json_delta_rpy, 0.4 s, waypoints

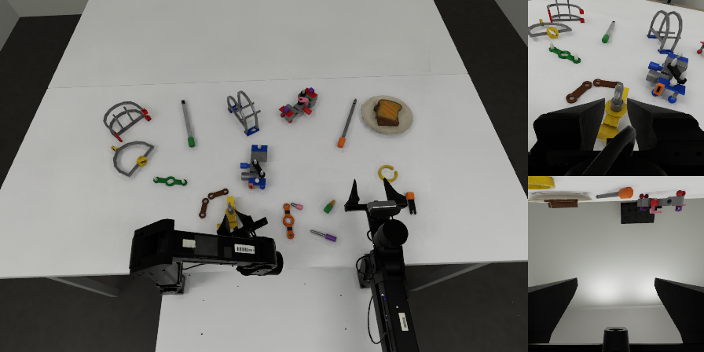R 239 -300 111, 100 2 7, -3 100 3, 88. L 162 112 88, 87 31 -38, 37 -92 10, 28. Camera -170 9 908, 49 0 -87, -3 -100 -2

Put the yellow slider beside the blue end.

{"right": {"position": {"x": 0.0, "y": 0.0, "z": 0.1}}, "left": {"position": {"x": -1.4, "y": -4.5, "z": -3.6}, "rotation": {"roll": 6.0, "pitch": -0.4, "yaw": -1.7}}}
